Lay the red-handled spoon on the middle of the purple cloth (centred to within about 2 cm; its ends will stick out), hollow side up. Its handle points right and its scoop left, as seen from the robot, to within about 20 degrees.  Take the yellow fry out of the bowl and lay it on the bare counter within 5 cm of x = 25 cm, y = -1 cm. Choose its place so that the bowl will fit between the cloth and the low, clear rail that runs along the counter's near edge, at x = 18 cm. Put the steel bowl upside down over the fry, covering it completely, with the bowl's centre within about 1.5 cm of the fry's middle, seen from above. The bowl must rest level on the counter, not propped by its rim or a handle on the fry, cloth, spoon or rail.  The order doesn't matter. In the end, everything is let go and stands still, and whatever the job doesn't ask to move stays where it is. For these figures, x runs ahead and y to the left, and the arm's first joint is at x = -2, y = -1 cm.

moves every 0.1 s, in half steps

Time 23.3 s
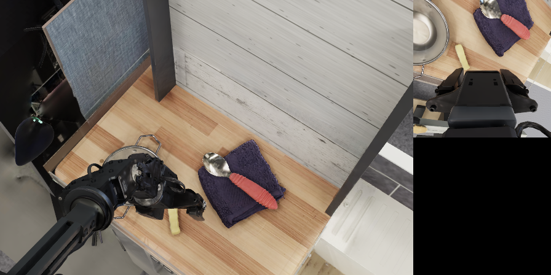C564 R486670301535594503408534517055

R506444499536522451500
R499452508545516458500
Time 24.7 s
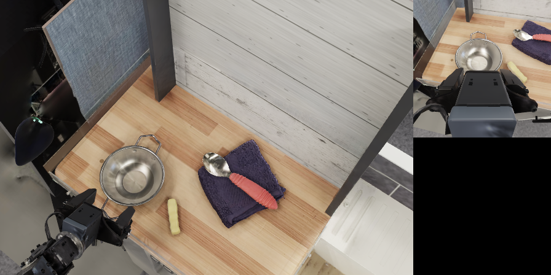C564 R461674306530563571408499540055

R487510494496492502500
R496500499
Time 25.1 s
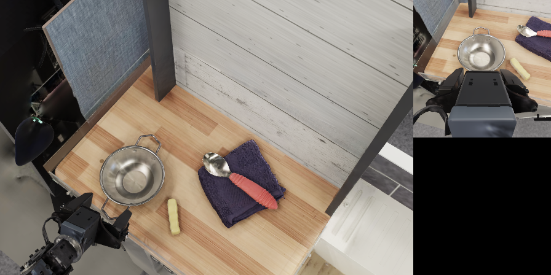C564 R459675306527565571407498538055

R496500501
hold
R500506512504502499500
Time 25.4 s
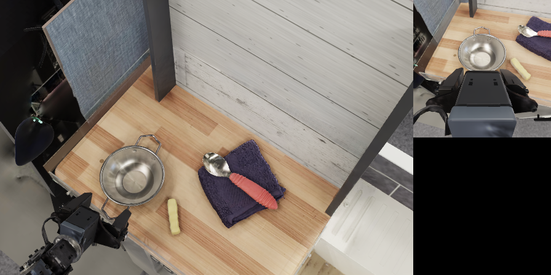C564 R459676306527565571407497538055

R503510524506504499500
R502510518
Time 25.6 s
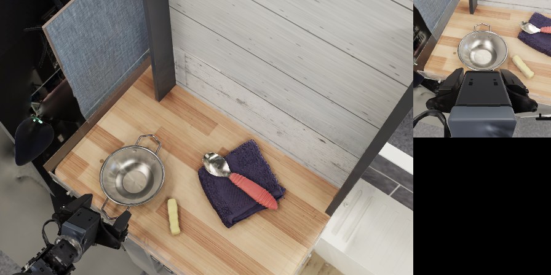C564 R459678306527566570407497538055

R504510514502504498500
R502508518
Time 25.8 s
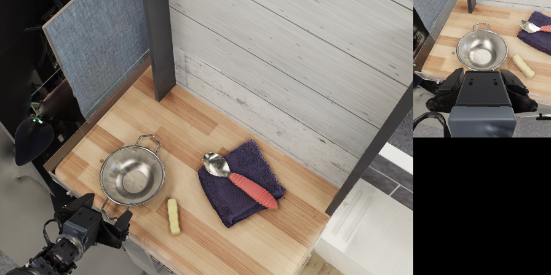C564 R459679307528565570408497539055

R502512516
R500510516
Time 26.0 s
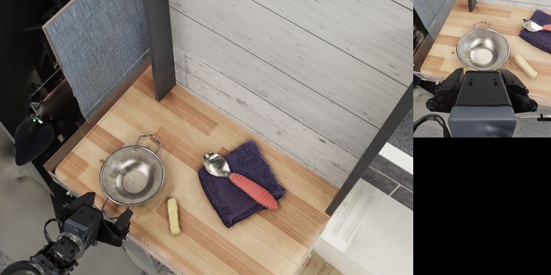C564 R459681308528565570408498539055

R502506512
R504504514502504498500
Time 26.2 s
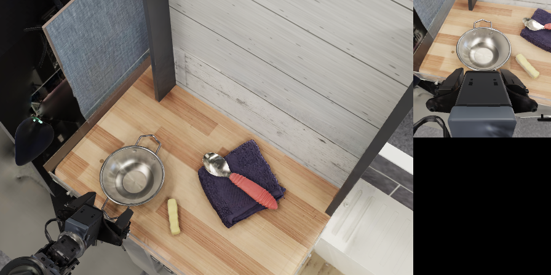C564 R459682308528566570408498539055

R506506515504506498500
R506506515504506499500
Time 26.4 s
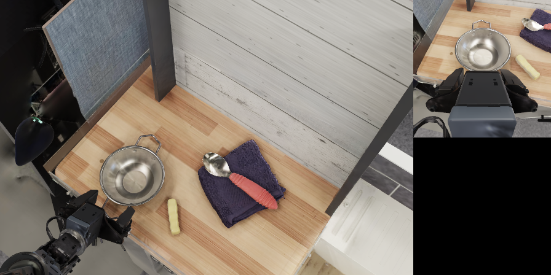C564 R460683309530565569409498541055

R505504509
R501498508
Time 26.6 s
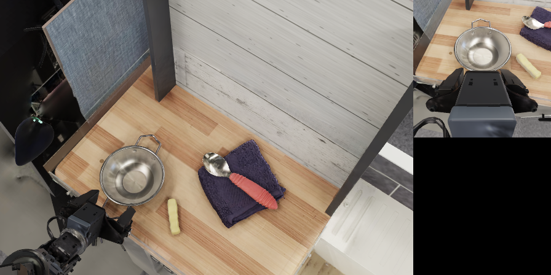C564 R460683309530565569409498542055

R501496508
R503496508
R503496508
R501496508
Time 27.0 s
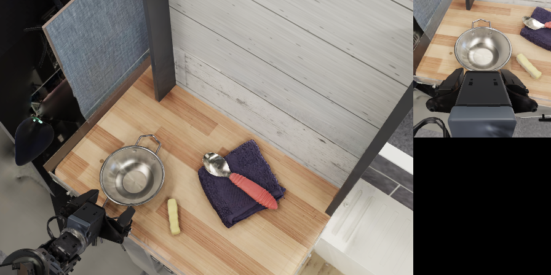C564 R460683309530565569409498542055

R503496506
R501498504
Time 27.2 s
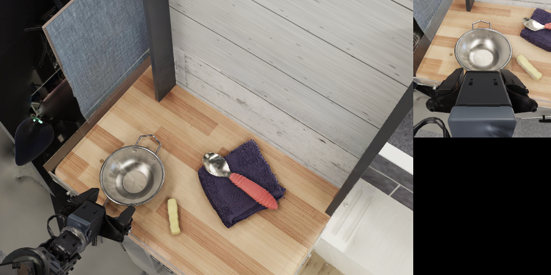C564 R460683310531565570409498542055

hold
hold
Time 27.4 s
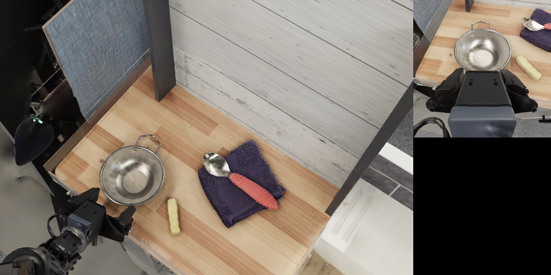C564 R460683310531565570409498542055

hold
R500500500500500500460
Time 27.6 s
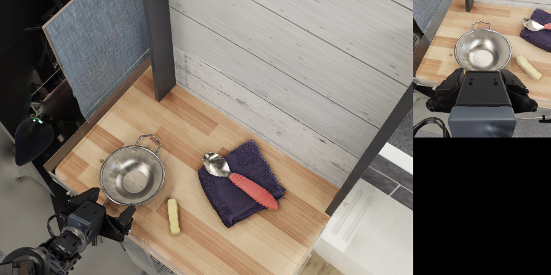C564 R460683310531565570409498542049

R500500500500498500460
R500500500500500500460
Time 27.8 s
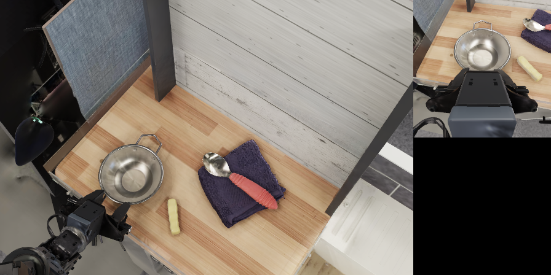C564 R460683310530565570409498541037

R500498500500500500463
R502500500500500500463
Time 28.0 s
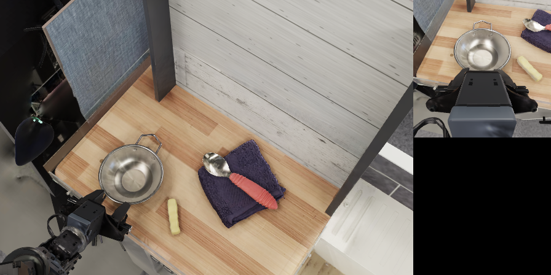C564 R460683310530565570409498541037

R500500500500500500463
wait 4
R502480500
R504460499498502498490
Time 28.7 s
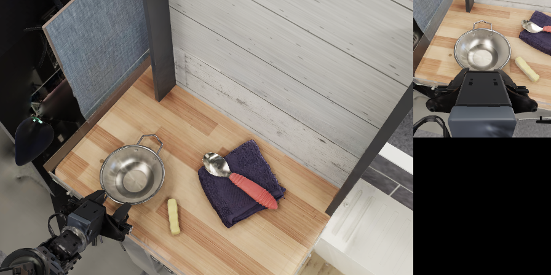C564 R461681309532565569409501541037

R516434512502506488490
R528420527509508479490
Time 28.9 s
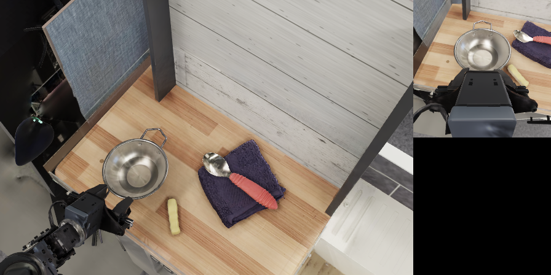C564 R463675311537563568410507543037

R549424536499514460490
R569434537487520443490
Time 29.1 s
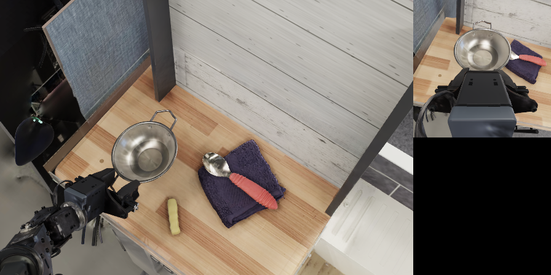C564 R468667314550557565414523546037

R576444528474526443490
R574456515463530448490
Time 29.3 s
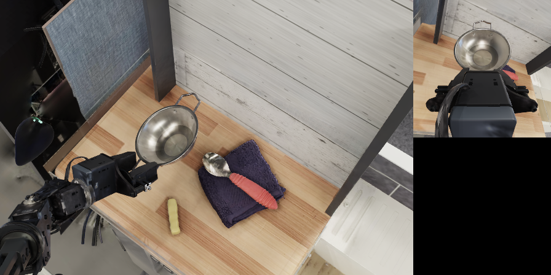C564 R476662317567551554425545549037

R567466501452532458490
R558472493445532465490
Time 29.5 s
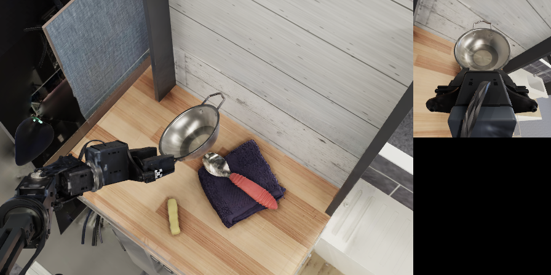C564 R483658316579548537439565546037

R546480484440532475490
R540488479437532484490
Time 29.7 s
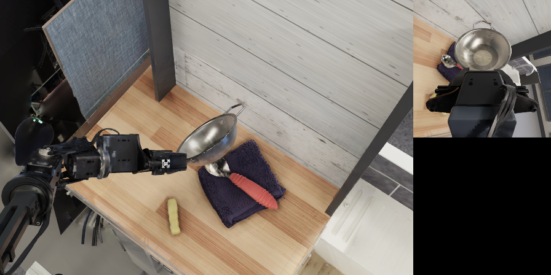C564 R487655314586547518450579536037

R527494478435528494490
R521498475432528503490
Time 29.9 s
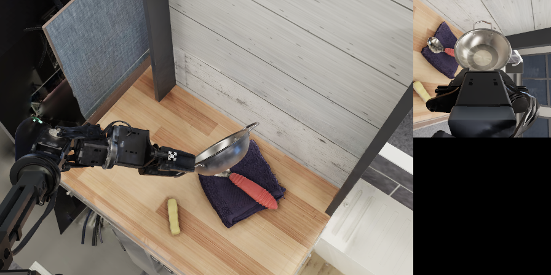C564 R489654311588548498454586519037

R511502476433524511490
R505506475434524517490
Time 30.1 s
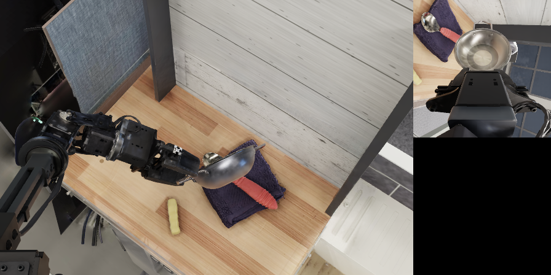C564 R490654308585548479451587501037

R499508476435522525490
R495508478437520530490
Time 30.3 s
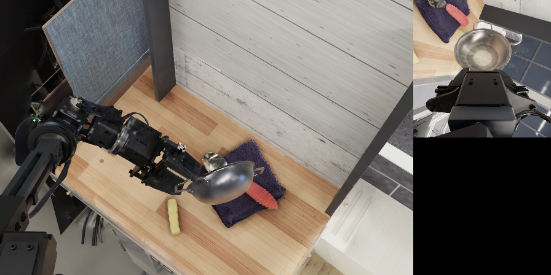C564 R489654306578549461442580485037

R490508481440518536490
R486508484441516542490
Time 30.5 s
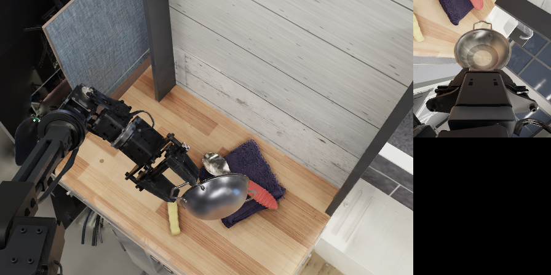C564 R488655304569549447431567472037

R482510488445514545490
R481510490448514549490
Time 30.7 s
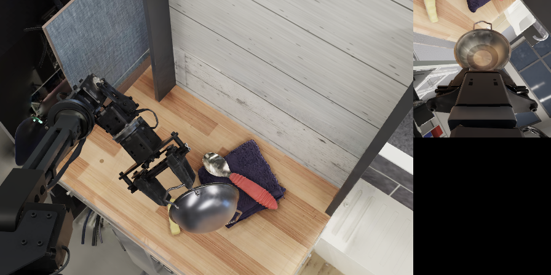C564 R486655302558548434420547463037

R479508493452514553490
R479508495457512554490
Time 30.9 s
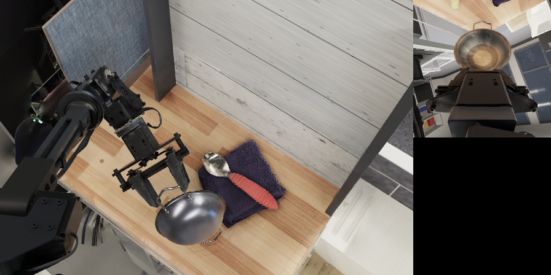C564 R483655302547546424412524460037

R484506498465510545490
R488506500472508536490
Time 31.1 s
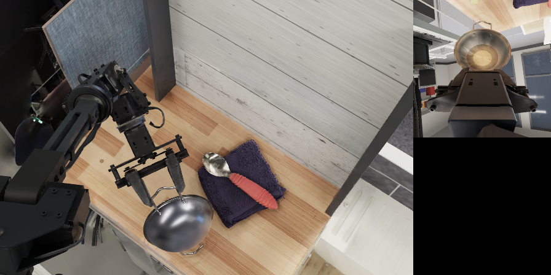C564 R482656302538543418408506461037

R494504501486506520490
R498502500497504506490
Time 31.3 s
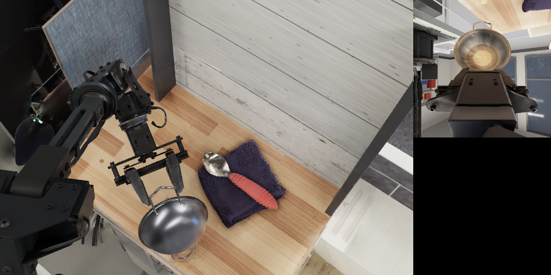C564 R481656302535542416408500462037

hold
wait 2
R497516506500500500490
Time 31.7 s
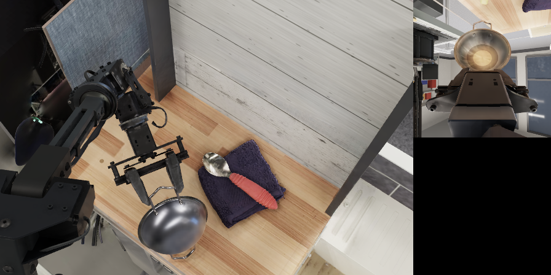C564 R481656302534542416407499462037

R494532513504498498490
R487536526502498498490
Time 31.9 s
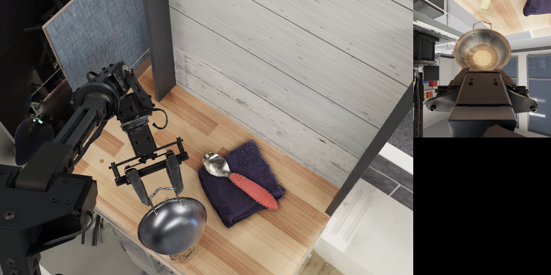C564 R481658302534541415407499463037

R483532537498500500490
R479536543
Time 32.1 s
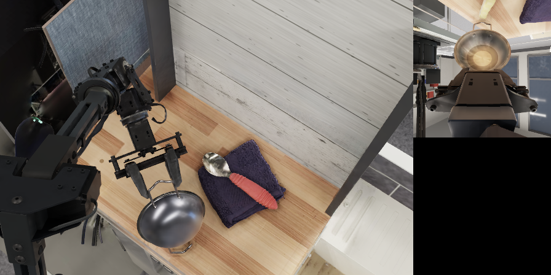C564 R480660305533541415407499464037

R478546545
R477554543
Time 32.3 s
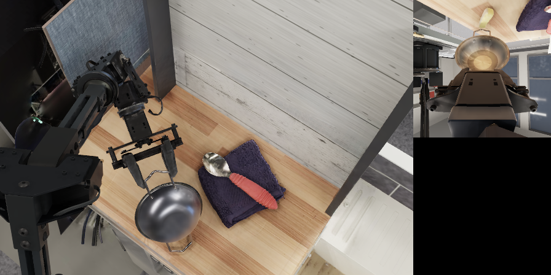C564 R478664311533540415407500464037

R479560537
R484566530500498502490
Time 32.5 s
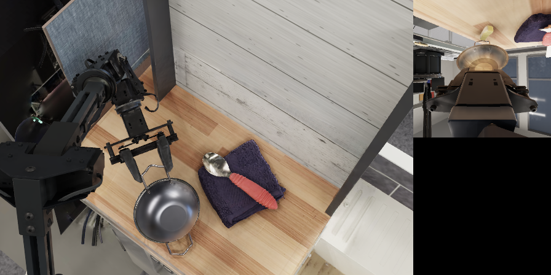C564 R476669314533540415407500464037

R489562526502496502490
R492550519
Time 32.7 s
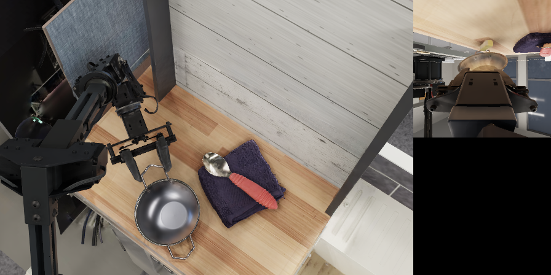C564 R476674316534540415407499463037

R492542515
R494538513
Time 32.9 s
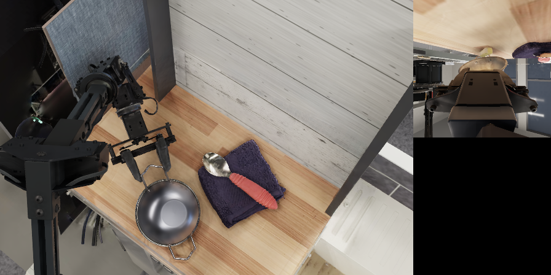C564 R475676317534540415407499463037

R495536511
R495530509
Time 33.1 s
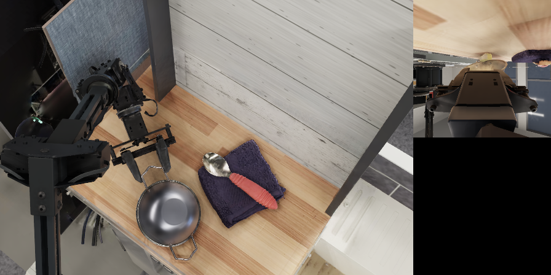C564 R475679318534539415407499463037

R495524507
R497524506
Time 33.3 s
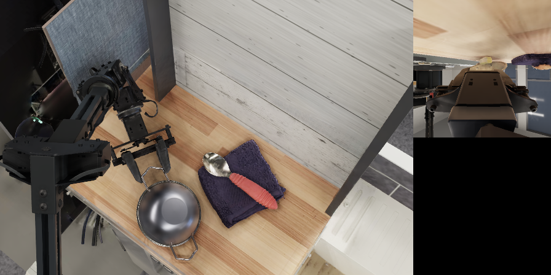C564 R475680319534539415407499463036

R497524506
R497526506
